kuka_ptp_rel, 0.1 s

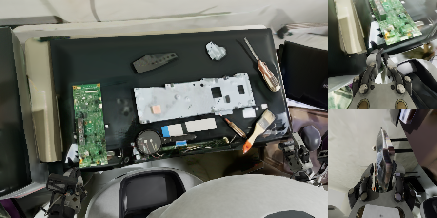R joints -113 -92 138 -69 24 -40 66, 186 -416 23, 99 8 -9, -9 -1 -100, 50. L joints 138 -78 -96 -100 91 -18 19, 170 272 10, 81 -28 -52, -33 -94 0, 0. Camera 177 179 911, 16 -20 -97, -14 -97 18

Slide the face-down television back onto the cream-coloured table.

R: PTP_REL {A1 0.02, A2 -0.06, A3 0.10, A4 0.10, A5 0.71, A6 -0.98, A7 0.60}
R: GRIP(11.0)
L: PTP_REL {A1 0.78, A2 -0.08, A3 -0.07, A4 -0.23, A5 0.14, A6 0.15, A7 0.64}
